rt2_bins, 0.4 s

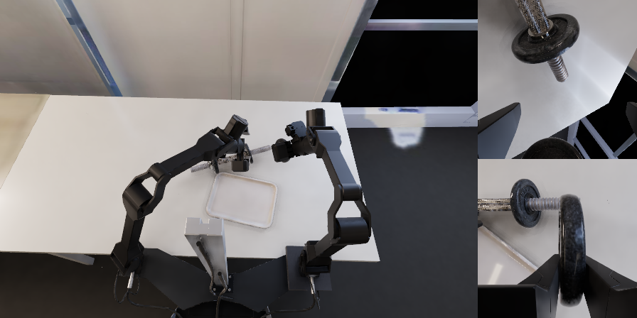R 377 -230 196, 40 34 -85, 40 -90 -18, 11. L 412 -90 166, 49 -47 -73, 85 7 53, 81. Camera -125 -49 985, 50 -1 -86, 2 -100 2

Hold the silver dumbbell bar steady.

0 128 128 128 128 128 128 255 126 144 91 170 163 182 13
